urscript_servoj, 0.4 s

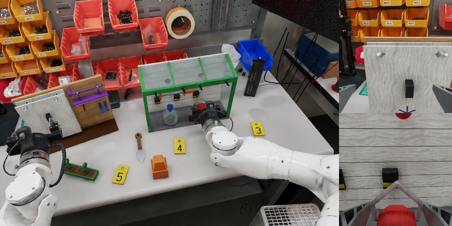R joints -10 -43 -13 -97 90 -10 -46, 675 -157 78, 97 6 -25, 6 -100 1, 54. L joints 101 -42 -107 -131 -65 32 46, 517 420 208, 93 32 -16, 33 -94 0, 82. Camera -8 10 774, 69 -3 -73, -8 -100 -3
servoj([-0.1712, -0.7493, -0.2314, -1.6870, 1.5670, -0.1673, -0.8052]) # right
rq_move(89) # right
servoj([1.7693, -0.7326, -1.8759, -2.2916, -1.1403, 0.5667, 0.7969]) # left
rq_move(3) # left

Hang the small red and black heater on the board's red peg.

servoj([-0.1681, -0.6645, -0.2530, -1.8831, 1.5237, -0.1810, -0.9148]) # right
rq_move(214) # right
servoj([1.8517, -0.7391, -1.9801, -2.2941, -1.1404, 0.5659, 0.7357]) # left
rq_move(0) # left
